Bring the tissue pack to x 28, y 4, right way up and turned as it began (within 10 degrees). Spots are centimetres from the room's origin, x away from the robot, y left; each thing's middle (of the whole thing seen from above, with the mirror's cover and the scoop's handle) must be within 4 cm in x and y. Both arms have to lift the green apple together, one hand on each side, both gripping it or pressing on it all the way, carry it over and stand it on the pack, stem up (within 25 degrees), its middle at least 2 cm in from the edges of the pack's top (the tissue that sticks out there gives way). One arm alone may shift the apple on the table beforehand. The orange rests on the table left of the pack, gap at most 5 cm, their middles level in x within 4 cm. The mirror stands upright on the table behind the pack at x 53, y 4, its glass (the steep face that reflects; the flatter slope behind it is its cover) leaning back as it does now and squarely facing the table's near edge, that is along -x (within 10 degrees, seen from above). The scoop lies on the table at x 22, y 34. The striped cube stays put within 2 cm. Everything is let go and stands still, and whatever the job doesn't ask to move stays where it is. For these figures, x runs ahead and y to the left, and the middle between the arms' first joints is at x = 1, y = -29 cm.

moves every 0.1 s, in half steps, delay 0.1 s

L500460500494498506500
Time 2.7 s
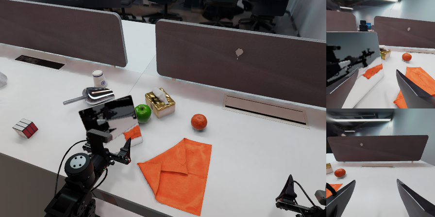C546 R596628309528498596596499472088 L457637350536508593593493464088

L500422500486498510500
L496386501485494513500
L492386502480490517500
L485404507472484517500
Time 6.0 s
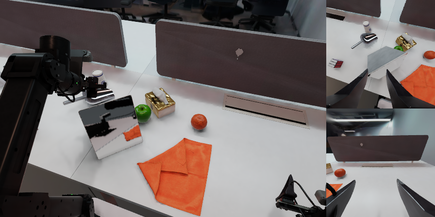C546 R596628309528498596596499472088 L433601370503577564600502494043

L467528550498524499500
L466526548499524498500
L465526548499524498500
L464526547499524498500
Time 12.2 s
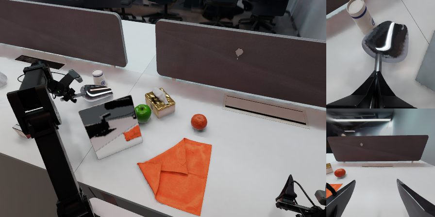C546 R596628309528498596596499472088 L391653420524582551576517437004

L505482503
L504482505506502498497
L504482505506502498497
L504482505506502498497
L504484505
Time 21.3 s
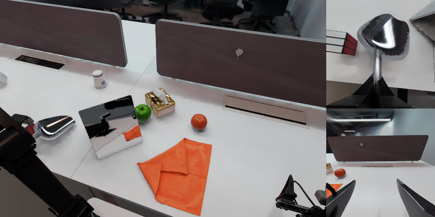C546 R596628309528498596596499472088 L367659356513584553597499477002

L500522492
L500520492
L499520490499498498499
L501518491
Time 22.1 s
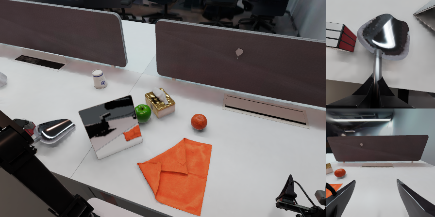C546 R596628309528498596596499472088 L366663354512584553598500478002

L503506497
L503506497
L503506497
L503504497
L501502498
hold
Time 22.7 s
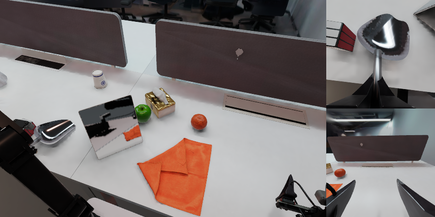C546 R596628309528498596596499472088 L366664354513584553598499479002

hold
hold
hold
L500500500500500500540
L500500500500500500540
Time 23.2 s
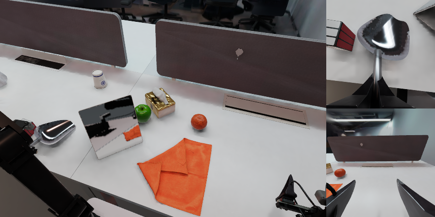C546 R596628309528498596596499472088 L366663355514583554598498478013

L497504497496500501529
L496506495496500501509
L498506494
L500506494
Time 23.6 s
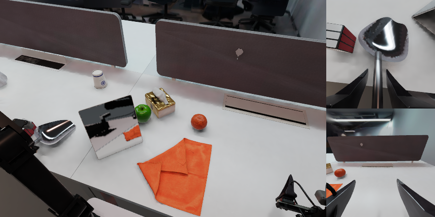C546 R596628309528498596596499472088 L366663355514583555598498478041

L501504496
L498476480
L495446464501502502500
L515434481509514508500
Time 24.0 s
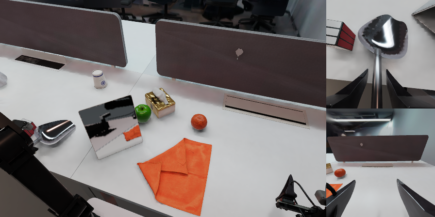C546 R596628309528498596596499472088 L366661352514584553598497479041

L540438507517528514500
L554454527521536514500
L559462536521536514500
L559468534519536515489
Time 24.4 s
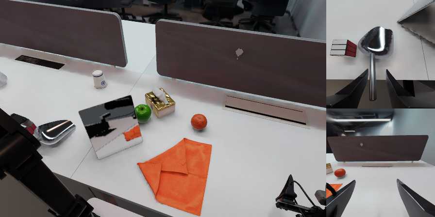C546 R596628309528498596596499472088 L372651353516580558593508463041

L558466533522536516489
L558464526522536516494
L561464523522536516500
L565464520522534516500
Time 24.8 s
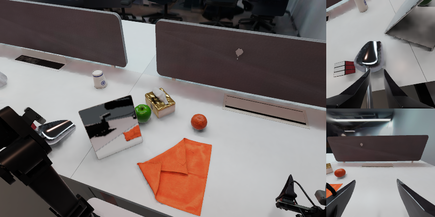C546 R596628309528498596596499472088 L384645358522574563579525443031

L566464518522534516500
L566464518522536516500
L565464516521536514500
L543478510515522508500
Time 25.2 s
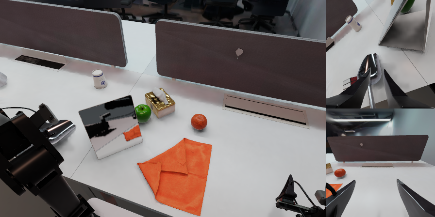C546 R596628309528498596596499472088 L395640360527570566564538433031

L538480509514520506500
L540480513515520508500
L542476514515520508500
L528484510512514505500
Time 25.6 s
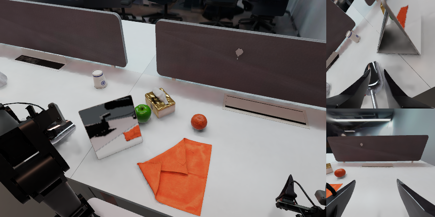C546 R596628309528498596596499472088 L402636362532567567552547428031

L523486508509512503500
L521486508509512503500
L521486508509510503500
L521488506509510501500
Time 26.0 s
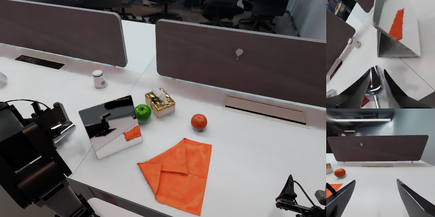C546 R596628309528498596596499472088 L406635363535565568545552427031

L519488507509510501500
L519488507509508501500
L519488507507508502500
L514490506507506502500
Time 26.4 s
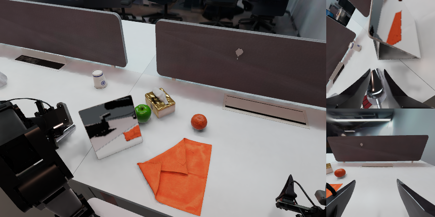C546 R596628309528498596596499472088 L409633363537564568540555427031

L508492506504504501500
L506494505
L503494503
L503494503
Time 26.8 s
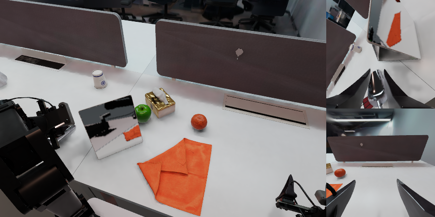C546 R596628309528498596596499472088 L410633363538563568538556427031

L503494503
L503494503
L501496502
hold
hold
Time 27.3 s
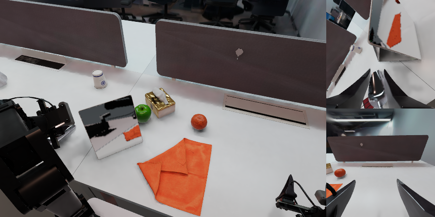C546 R596628309528498596596499472088 L411632364538562568538557427031

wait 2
L511512515
L522524531
L526532538
L524532537
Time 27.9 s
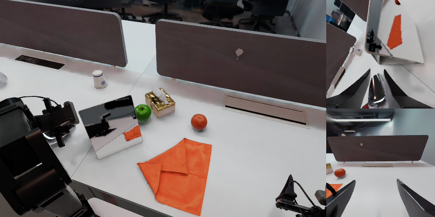C546 R596628309528498596596499472088 L414635367540561568537557427031

L511520524
L509512516
L517510516
L519510513
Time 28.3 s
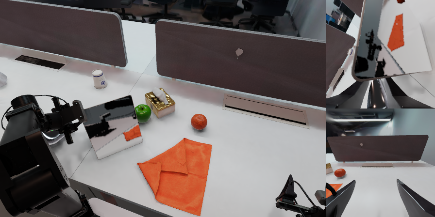C546 R596628309528498596596499472088 L418638372539561568537557427031

L514506510
L504506505498496501469
L498504501498498501469
L496504499498498501484
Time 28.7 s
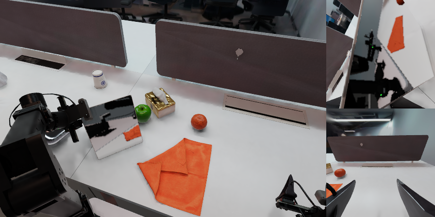C546 R596628309528498596596499472088 L421638374540561568537557427002

L497506497
L498506499
L498506499
L496494499
L498484499
L498474499
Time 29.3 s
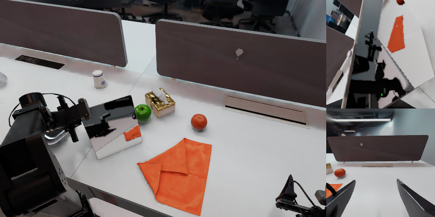C546 R596628309528498596596499472088 L421637374539562568537557427003

L499468498
L502474499
L507480502
L510482505505502496498
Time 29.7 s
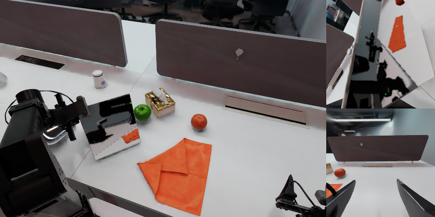C546 R596628309528498596596499472088 L420636373537565567538555426003

L510482505505502496498
L508482506507502496498
L507482504507502496498
L508484506507504496498
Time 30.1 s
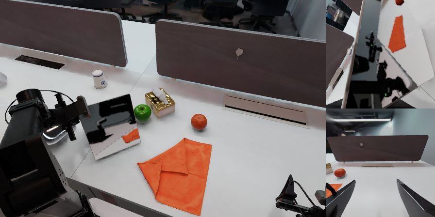C546 R596628309528498596596499472088 L420635373536565567538555426003

L508486506505504496498
L507488504505504496498
L507490504505504496498
L507494502
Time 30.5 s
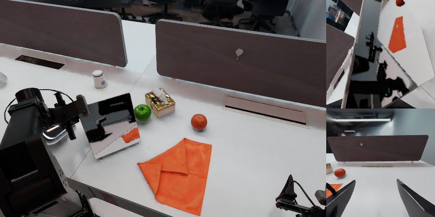C546 R596628309528498596596499472088 L420634373537564567538556426003

L504496501
hold
hold
hold
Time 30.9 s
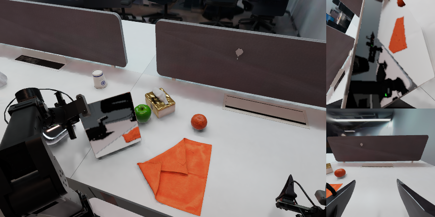C546 R596628309528498596596499472088 L421633374538562568537557427003

hold
L488500522
L475498543
L466496559
L466494559
L465496557
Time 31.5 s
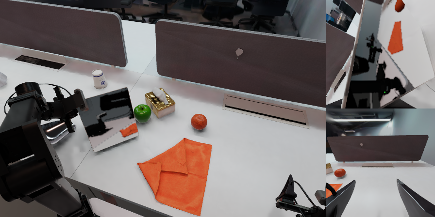C546 R596628309528498596596499472088 L416633382539562568537557427003

L467498556
L467498556
L467500556
L465500557498496501498
